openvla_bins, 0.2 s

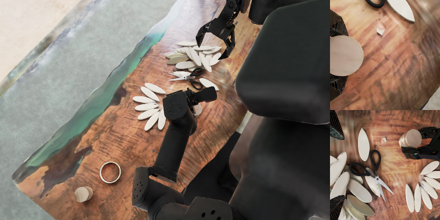R 181 -231 958, -25 57 78, -80 -58 16, 95. L 128 10 1013, 31 19 93, 22 94 -27, 56. Camera 985, 0 -27 -96

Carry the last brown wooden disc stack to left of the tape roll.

128 128 128 128 128 128 255 127 127 125 128 128 128 40
